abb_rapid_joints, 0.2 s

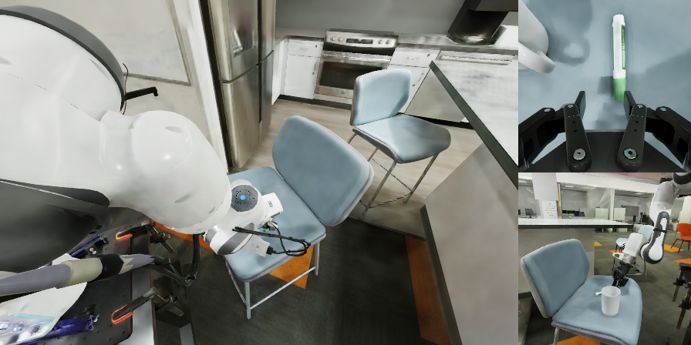R joints -29 57 17 -121 -40 188 -21, 554 15 56, 25 25 -94, 64 -76 -4, 50. Camera 391 -325 726, 30 63 -71, 90 -44 -1
MoveAbsJ [-29.3,57.0,17.0,-120.9,-40.1,187.5,-21.4], vmax, fine, tool0;
g_MoveTo 49.8;

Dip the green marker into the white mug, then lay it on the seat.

MoveAbsJ [-31.2,59.0,18.2,-117.7,-41.5,189.0,-23.5], vmax, fine, tool0;
g_MoveTo 49.2;
